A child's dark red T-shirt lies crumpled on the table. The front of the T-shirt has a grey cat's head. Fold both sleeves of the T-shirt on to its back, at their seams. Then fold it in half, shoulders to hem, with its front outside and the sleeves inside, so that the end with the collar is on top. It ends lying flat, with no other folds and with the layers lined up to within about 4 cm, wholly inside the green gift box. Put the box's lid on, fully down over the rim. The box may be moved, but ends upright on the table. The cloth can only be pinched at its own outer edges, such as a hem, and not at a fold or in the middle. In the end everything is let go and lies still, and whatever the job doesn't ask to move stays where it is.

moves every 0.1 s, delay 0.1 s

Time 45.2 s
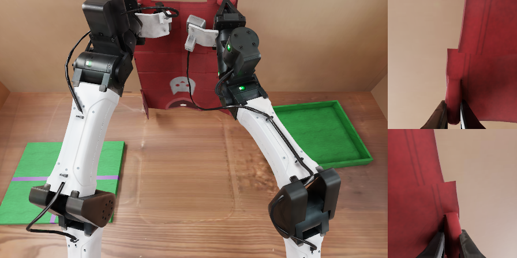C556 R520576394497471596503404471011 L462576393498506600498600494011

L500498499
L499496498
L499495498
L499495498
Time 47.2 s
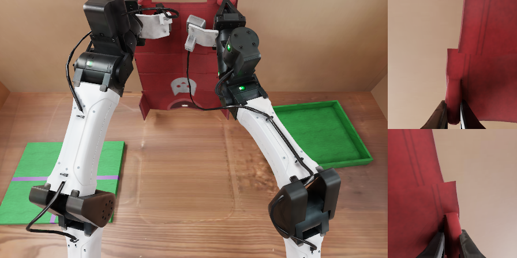C556 R520576394497471596503404471011 L462577393498507600498600493011

L500497499
L500497499
L500496498
L500496498
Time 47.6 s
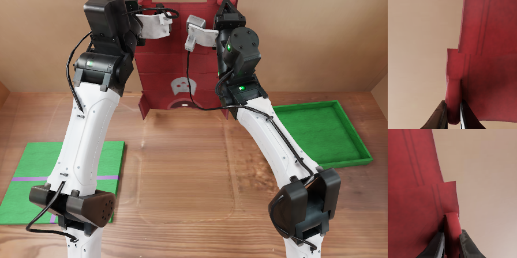C556 R520576394497471596503404471011 L462576393498506600498600493011

L500497499
L500498499
L500497499
hold
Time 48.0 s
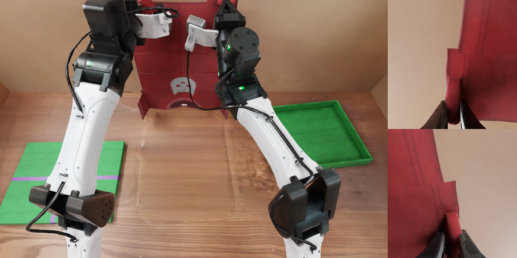C556 R520576394497471596503404471011 L462576393498506600498600494011

hold
hold
L501503501
L501503501
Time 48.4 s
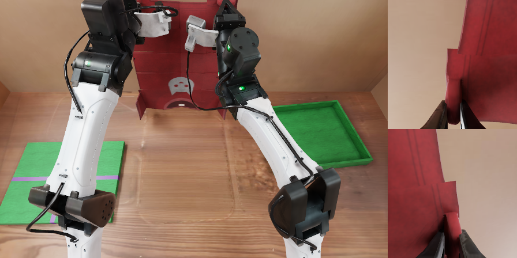C556 R520577394497471596503404471011 L462575392498505600499600495011

L500503501
L500503501
L501503501
L501503501
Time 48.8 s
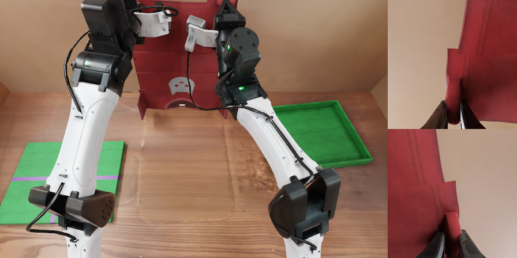C556 R520577394497471596503404471011 L462575392498505600499600495011

L501503501
L500503501
L500503501
L500503501
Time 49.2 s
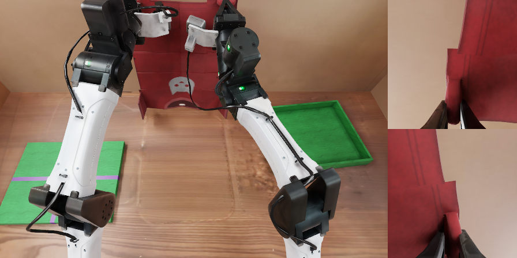C556 R520577394497471596503404471011 L462575393498506600498600494010

hold
hold
L500496499
L500496499
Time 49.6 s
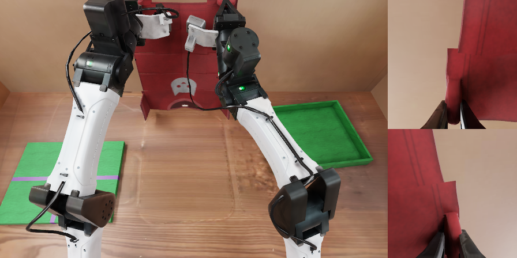C556 R520577394497471596503404471011 L462577393498507600498600493010

L500496499
L500496499
hold
hold
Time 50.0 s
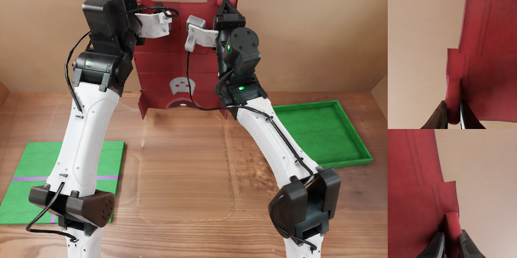C556 R520577394497471596503404471011 L462575392498506600499600494010

L500502501
L501505502
L501506502
L501506502
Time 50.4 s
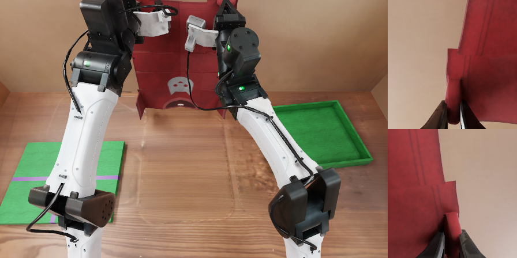C556 R520577394497471596503404471011 L462574392498505600499600495010

L500506502
L500502501
hold
hold
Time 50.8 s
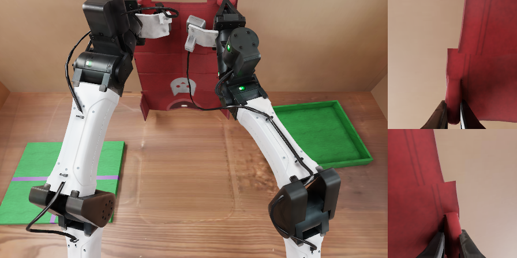C556 R520577394497471596503404471011 L462576393498506600498600494010

hold
hold
hold
hold
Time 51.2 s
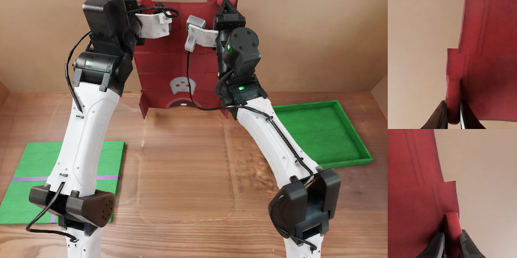C556 R520577394497471596503404471011 L462576393498506600498600494010

hold
hold
hold
hold
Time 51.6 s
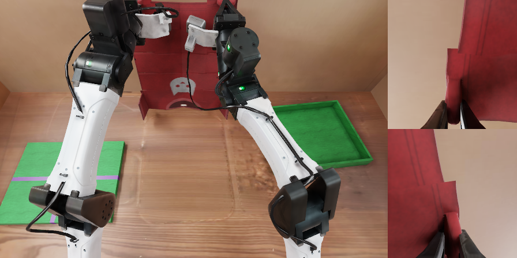C556 R520577394497471596503404471011 L462576393498506600498600494010

hold
hold
hold
hold
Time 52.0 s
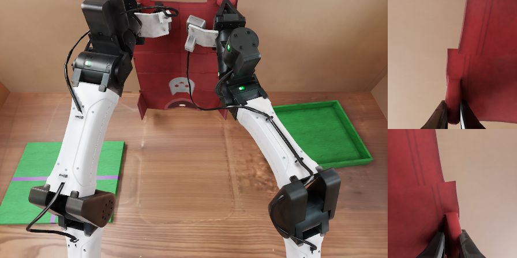C556 R520577394497471596503404471011 L462575393498506600499600494010

hold
hold
hold
hold
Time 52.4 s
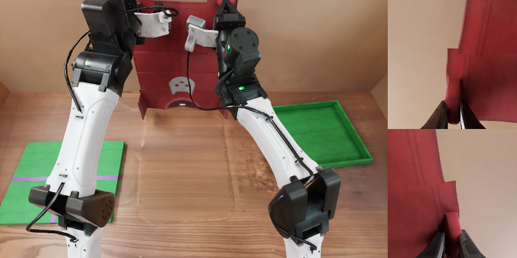C556 R520577394497471596503404471011 L462575392498505600499600494010

hold
hold
hold
hold
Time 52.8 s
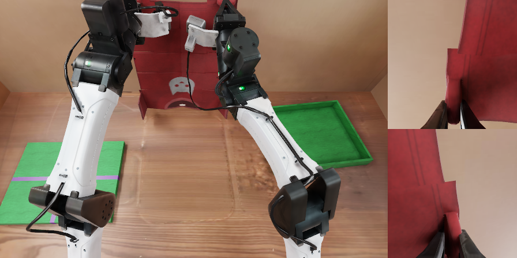C556 R520577394497471596503404471011 L462575392498505600499600495010

hold
hold
hold
R501503486494501499490 L500504486494500500490
R501506471487501499490 L501507472488500500490
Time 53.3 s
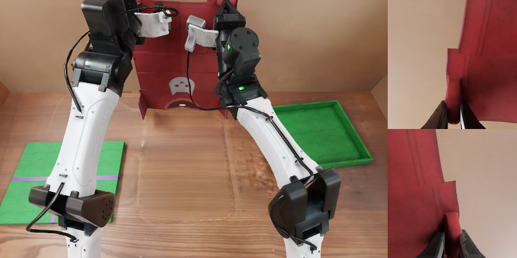C556 R520578394497472596503404472011 L462576392498507600498600493010

R502513443480501499490 L501516442477500499490
R504514420478501502490 L503509416474499496490
R500528411477501503490 L504512405473499494490
R501542417478502504490 L504522410473498493490
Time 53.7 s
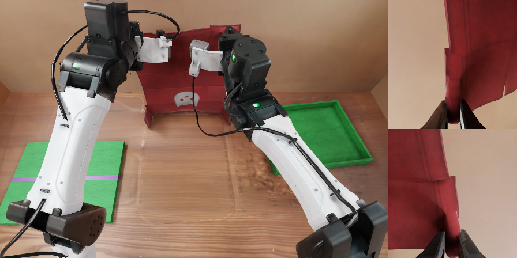C556 R522586370495503600497400503011 L462590370499545590494589455010

R501563427477503503490 L503546421469497494490
R501577434475504502490 L505563429466496495490
R501580435477504502490 L508570432464497495490
R501575434480505503490 L508568430464497494490
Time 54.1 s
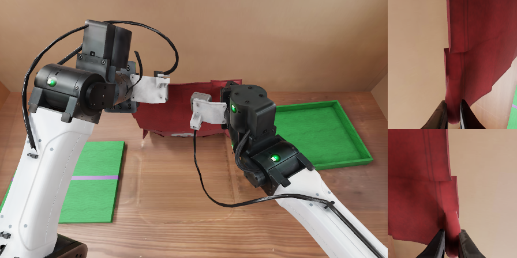C556 R522605346495528596496404527011 L461606346496573568496568426010

R502572433481505503490 L508566429464497493490
R503573435482505502490 L509566428464497493490
R503574438483505502490 L510567429467498493490
R503575439484505502490 L511569430470498494490
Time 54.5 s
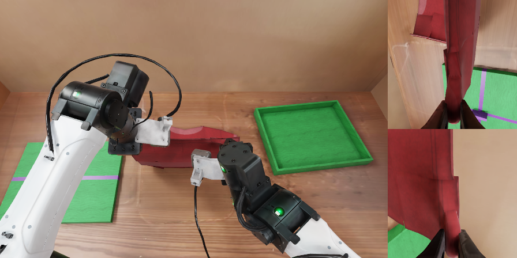C556 R523630321495549587496413549011 L461630323495595530499530404010

R502570443485506502490 L511565432488499495490
R503565447487506502490 L511560436504499495490
R503559452488506502490 L507552433513499496490
R504555453489506501490 L502548436515498498490
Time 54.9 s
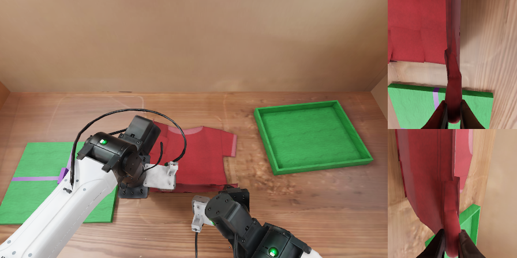C556 R523654300495565576495424565011 L465654303499598519498519402010

R503549455490506501490 L498547441513497500490
R503545455491506501490 L495547444510496501490
R503539461493506501490 L494542453511495501490
R503535467494507501490 L494538461512494501490
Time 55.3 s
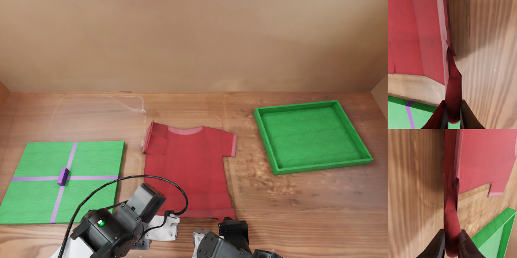C556 R523671282495575566495434575010 L467670282503594535495535407010

R503531473494507500490 L494533469512493500490
R503530476494506499491 L494530474512493500490
R503521484496504499491 L492519485509493500490
R504514491498503498491 L491511494506492500490
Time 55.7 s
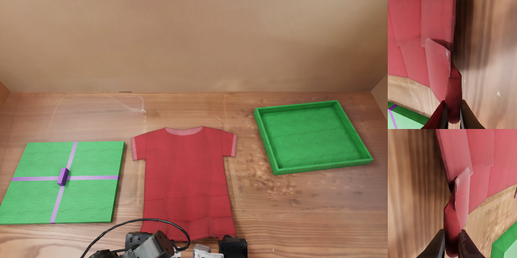C556 R523678275496578562499438578010 L467678273503590544495544410010

R503508496499502497491 L492505500504494500490
R502507497499501497491 L493506499502496500490
R502507497499500496491 L494506498
R502507497499500496491 L494507498
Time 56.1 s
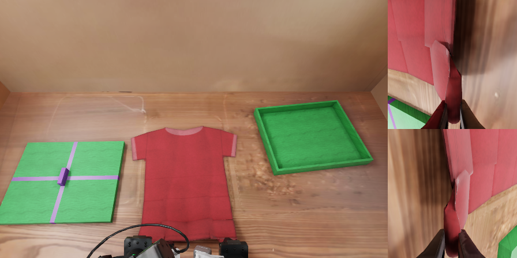C556 R524679274496579562502438579010 L466679272501588547500547412010

R502506498499500496491 L495505498
R502503499 L497503499
hold
hold
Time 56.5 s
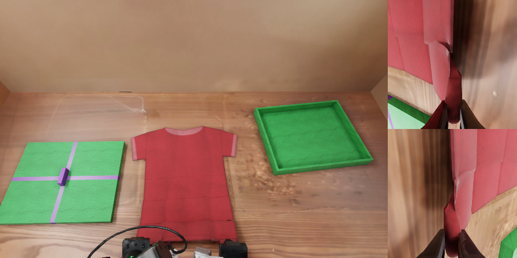C556 R524681273499579561500439579010 L465680272500588548501548412010

hold
hold
R499499500501500500521 L501500500500500500520
R499499500501500500521 L500500500500500500520
R499499501501500500515 L500500500500500500515
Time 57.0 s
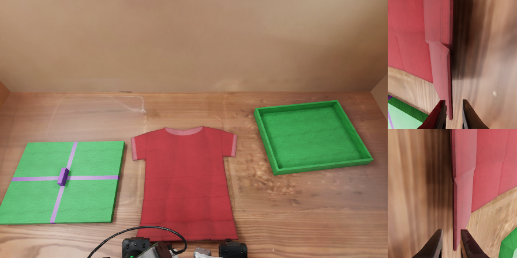C556 R524681273499579561499439579022 L465680272501588548501548412021

R500498502
R500498502
R500498502
R500498502
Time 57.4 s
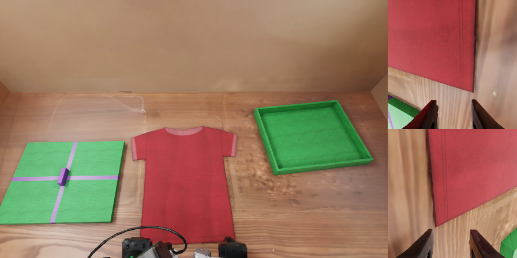C556 R524681273499579561499439579030 L465680272501588548501548412028

R499499501
R499491498 L500493498
R500484496 L500485496
R497474499 L500474499
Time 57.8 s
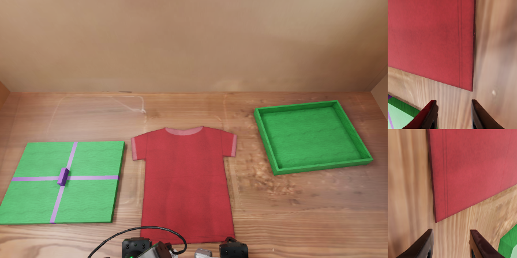C556 R526681272502580561497439580030 L464680271499588547500547412028

R493467503501500506500 L504464507502500497500
R496473523501511514500 L500468527504488490500
R500482542500522520500 L493478543505476484500
R505491559499528522500 L487489557504470481500
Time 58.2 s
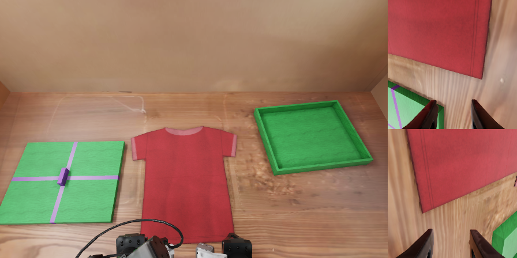C556 R526673276501578562508438578030 L463673275499587549511549413028

R506497565497528523500 L486495563503470481500
R506502568495526523500 L485499566501470480500
R505504568494525524500 L486500566501471479500
R502504569495525525500 L487499568502469477500
